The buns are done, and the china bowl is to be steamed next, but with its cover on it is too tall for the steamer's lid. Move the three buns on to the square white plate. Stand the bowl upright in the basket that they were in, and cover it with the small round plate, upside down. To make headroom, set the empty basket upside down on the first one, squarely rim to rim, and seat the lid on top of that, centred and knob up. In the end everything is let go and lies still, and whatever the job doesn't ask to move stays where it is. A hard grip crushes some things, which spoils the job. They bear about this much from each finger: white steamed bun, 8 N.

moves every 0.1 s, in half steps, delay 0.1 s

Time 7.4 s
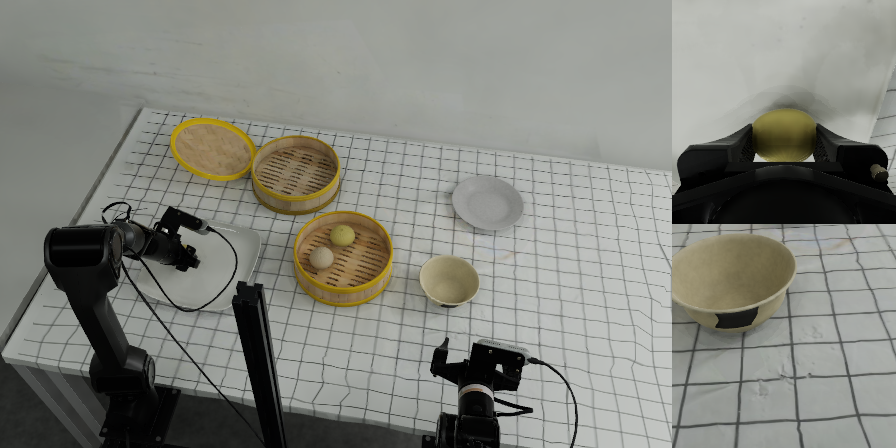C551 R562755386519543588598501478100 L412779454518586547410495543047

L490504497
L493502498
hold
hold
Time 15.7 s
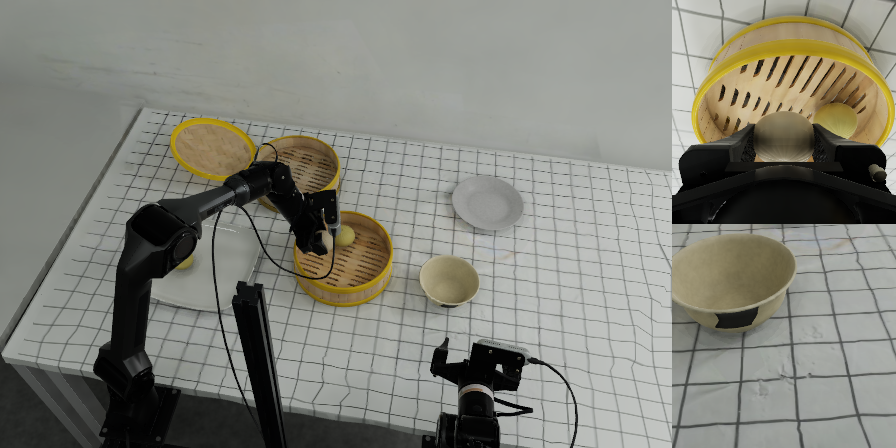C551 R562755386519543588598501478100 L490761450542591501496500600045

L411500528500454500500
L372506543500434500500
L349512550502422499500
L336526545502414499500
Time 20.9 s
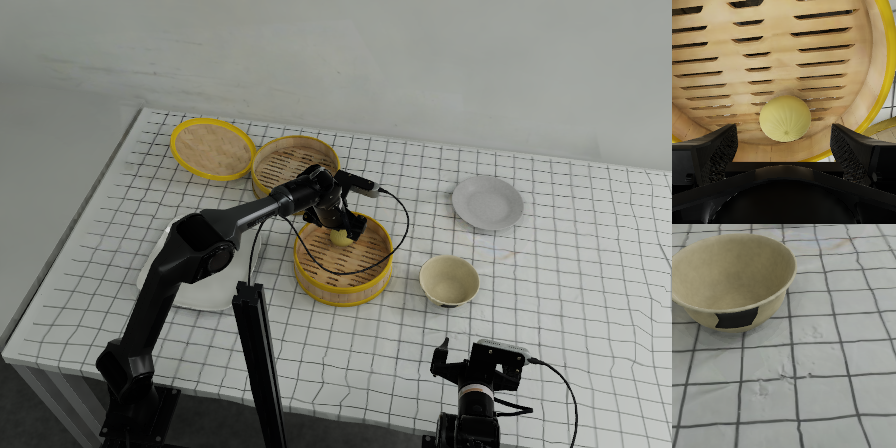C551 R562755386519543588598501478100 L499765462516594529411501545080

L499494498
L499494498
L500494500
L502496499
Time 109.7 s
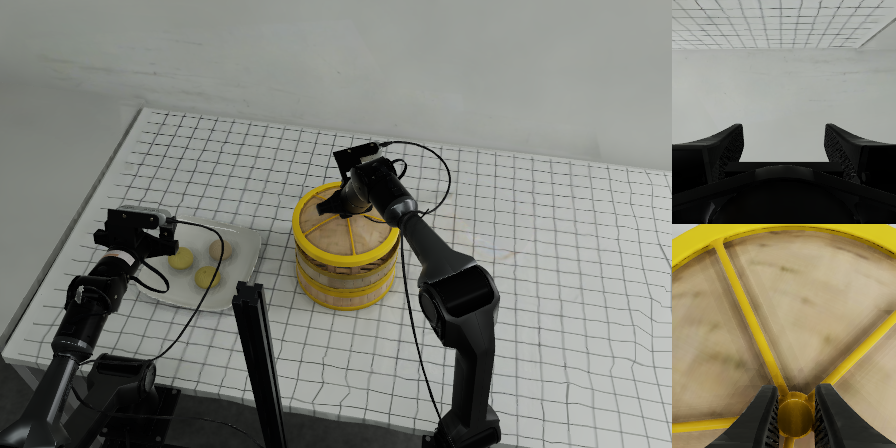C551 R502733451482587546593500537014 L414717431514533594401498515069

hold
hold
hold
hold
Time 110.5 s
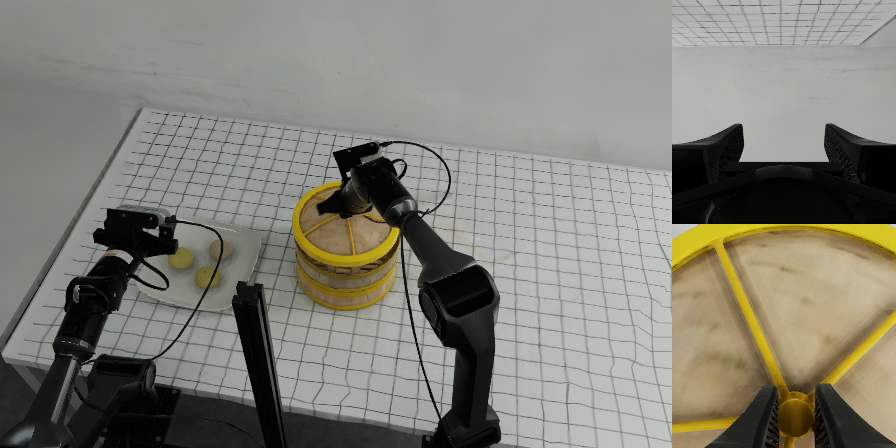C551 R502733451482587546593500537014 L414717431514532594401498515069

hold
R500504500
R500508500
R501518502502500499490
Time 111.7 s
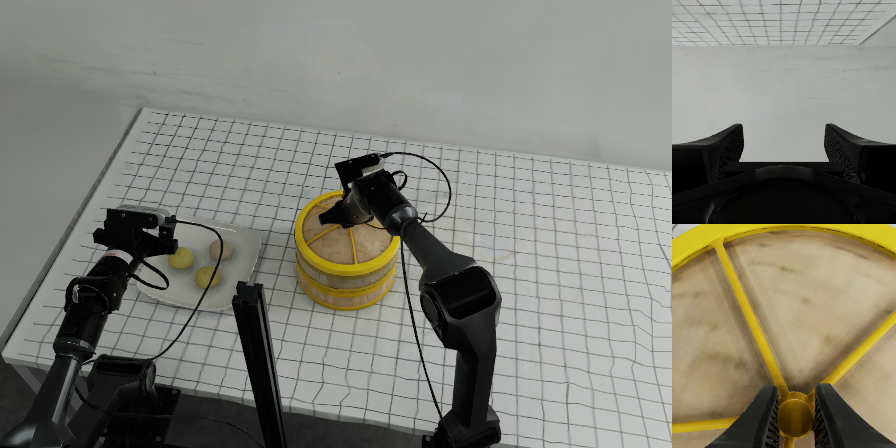C551 R503739450483587547593499536014 L414717431514532594401498515069

R496500505
R496498505
R495500504
R497500502
hold
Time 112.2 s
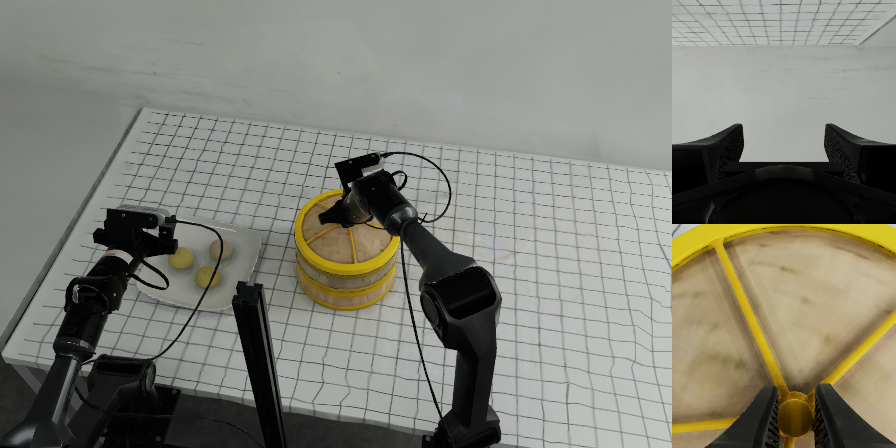C551 R503739451482586548593499536014 L414717431514532594401498515069

hold
hold
R500502500500500500540
R500502500500500500540
R499502498499500498539
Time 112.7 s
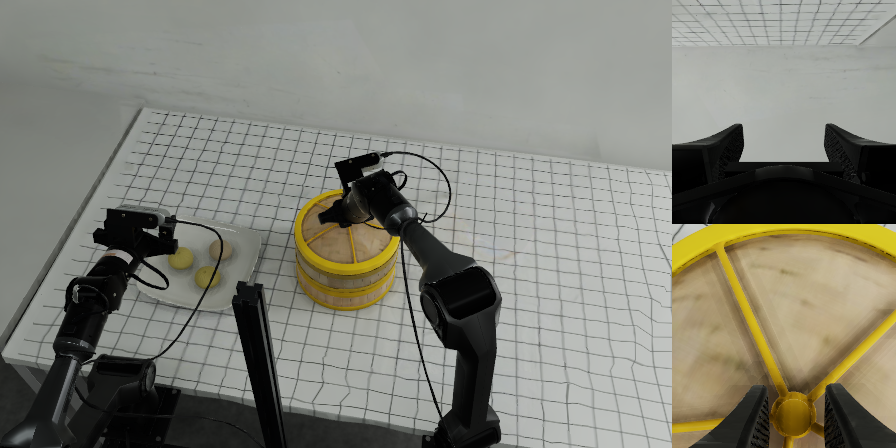C551 R503739451482585549593499536041 L414717431514532594401498515069

R500502497497500500519
R500502497497500500506
R500502497
hold
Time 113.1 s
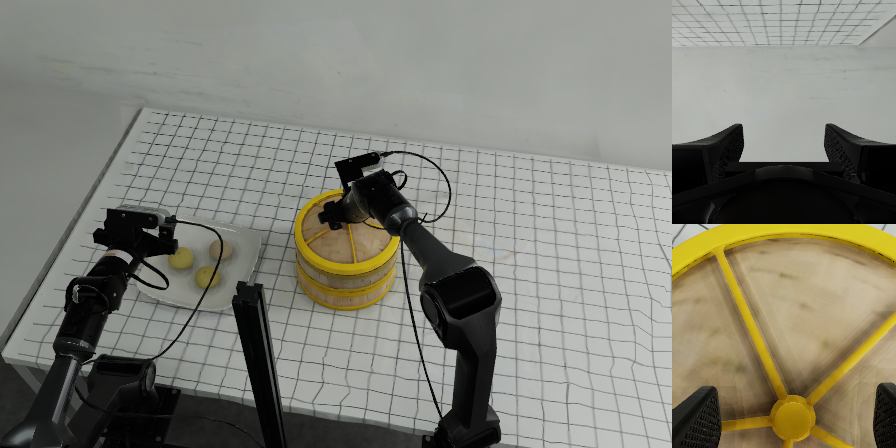C551 R503739451482585549593499536060 L414717431514532594401498515069

hold
R500500497
R499496498
R501482494
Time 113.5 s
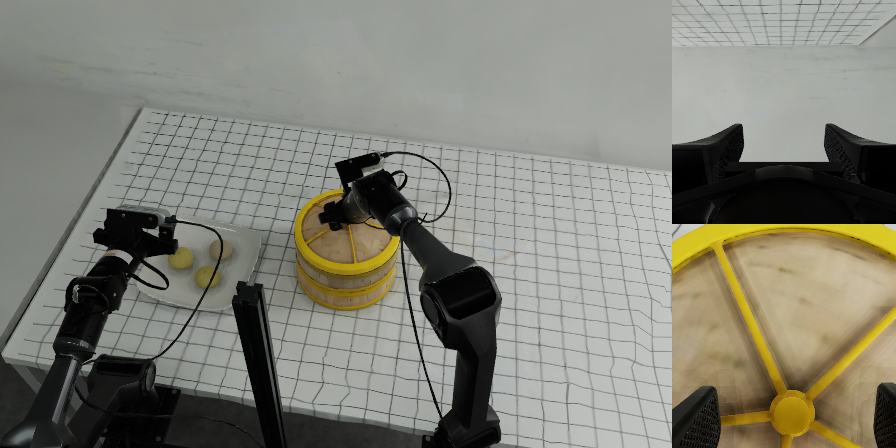C551 R503739451482586548593499536060 L414717431514532594401498515069

R503468490
R509446473
R514426459
R519424445
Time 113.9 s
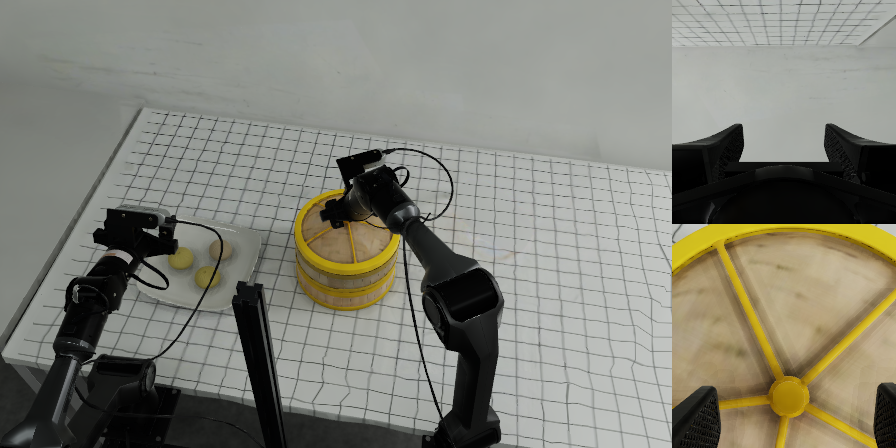C551 R505733448483586548594499535060 L414717431514532594401498515069

R521430439
R516450445
R510470454
R505492471
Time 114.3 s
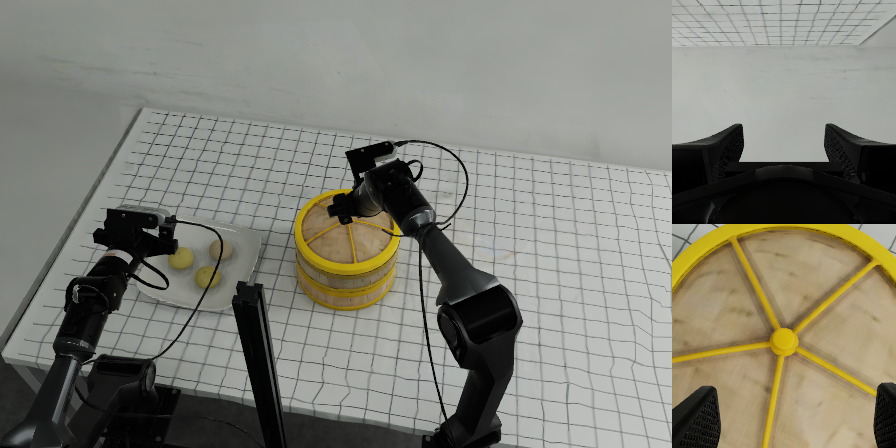C551 R508722441482585549594499535060 L414717431514532594401498515069

R501502482
R500504490
R498504491
R498504491
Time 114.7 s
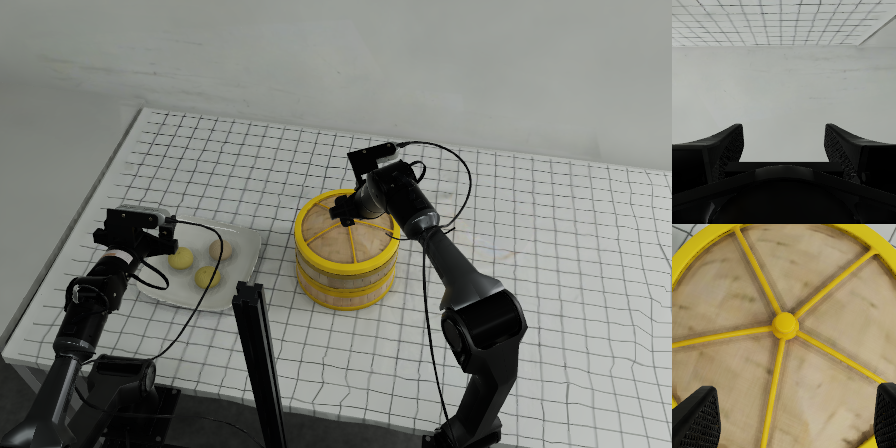C551 R508721439482585549594499535060 L414717431514532594401498515069

R498504494
R498504494
R498502497
hold
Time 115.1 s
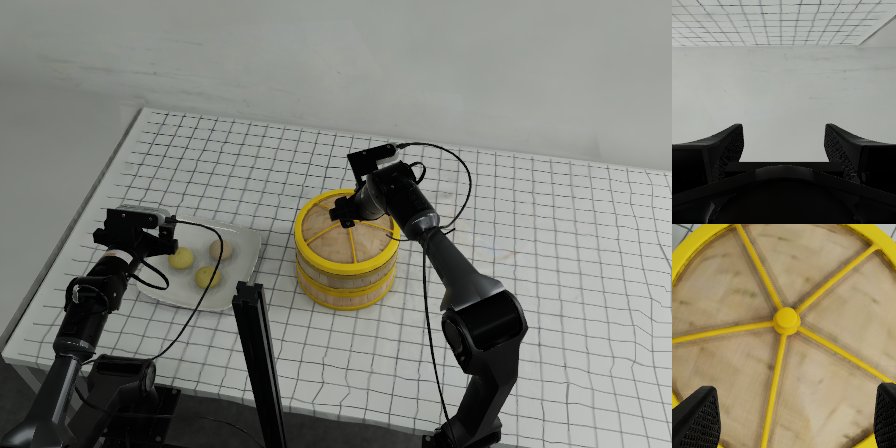C551 R508722438483586548593499536060 L414717431514532594401498515069

hold
hold
hold
hold
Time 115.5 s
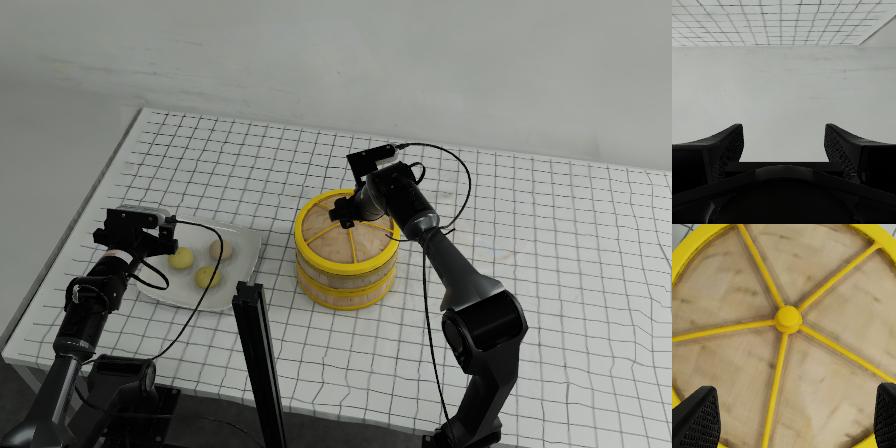C551 R508722438482586548593499536060 L414717431514532594401498515069

hold
hold
hold
hold
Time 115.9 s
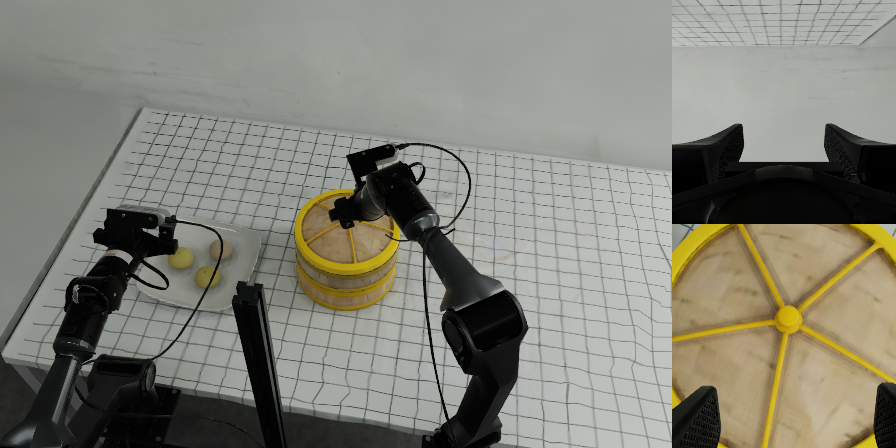C551 R508722438482586548593499536060 L414717431514532594401498515069

hold
hold
hold
hold
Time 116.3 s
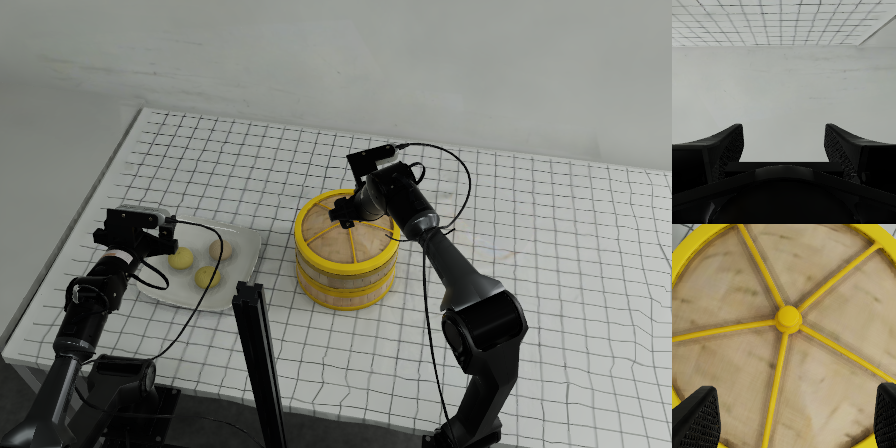C551 R508722438482586548593499536060 L414717431514532594401498515069

done
